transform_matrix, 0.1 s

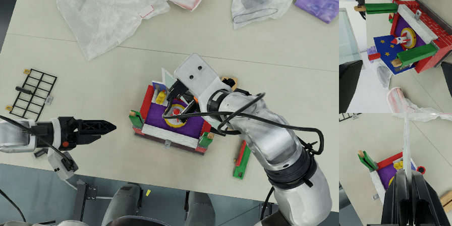R 323 -12 293, 38 59 -71, 85 -53 1, 3. L 226 141 224, 27 -79 -54, -17 52 -84, 82. Camera 141 -16 837, 24 4 -97, 17 -98 0
right matrix: 0.373 0.848 0.377 0.323 0.608 -0.531 0.590 -0.012 0.700 0.009 -0.714 0.293; gripper: 0.003
left matrix: -0.948 -0.170 0.269 0.226 -0.318 0.518 -0.794 0.141 -0.004 -0.839 -0.545 0.224; gripper: 0.082

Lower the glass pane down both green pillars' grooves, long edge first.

right matrix: 0.265 0.929 0.259 0.299 0.663 -0.370 0.650 0.010 0.700 0.000 -0.714 0.293; gripper: 0.000
left matrix: -0.948 -0.170 0.269 0.226 -0.319 0.519 -0.793 0.141 -0.005 -0.838 -0.546 0.224; gripper: 0.083
